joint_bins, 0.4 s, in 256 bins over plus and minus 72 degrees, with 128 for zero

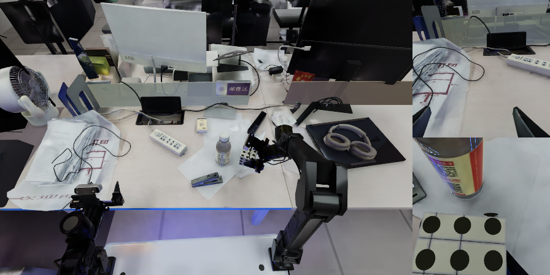R joints -8 99 65 -41 -41 -66, 363 -247 72, 28 61 -74, 89 -45 -4, 58. L joints 4 2 1 -5 1 5, 245 311 132, 99 4 -15, 2 -100 -8, 88. Camera -79 -62 794, 62 -1 -79, -5 -100 -2

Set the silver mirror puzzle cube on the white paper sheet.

138 84 84 160 160 190 49 128 128 128 128 128 128 255
